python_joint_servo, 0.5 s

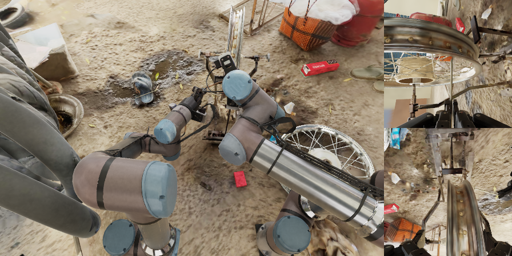R joints -37 -75 -106 -65 48 53, 523 -124 437, 72 -16 -68, 18 98 -5, 87. L joints -98 -100 -129 34 68 -86, 560 -8 330, 84 -48 -24, -23 9 -97, 5. Camera -106 49 1092, 53 -1 -85, -1 -100 0
right.servo_j([-0.646, -1.311, -1.850, -1.128, 0.843, 0.931])
right.gripper.move(0.087)
left.servo_j([-1.704, -1.748, -2.249, 0.585, 1.185, -1.495])
left.gripper.move(0.005)

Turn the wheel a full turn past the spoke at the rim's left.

right.servo_j([-0.767, -1.452, -1.562, -1.070, 0.818, 0.716])
left.gripper.move(0.000)
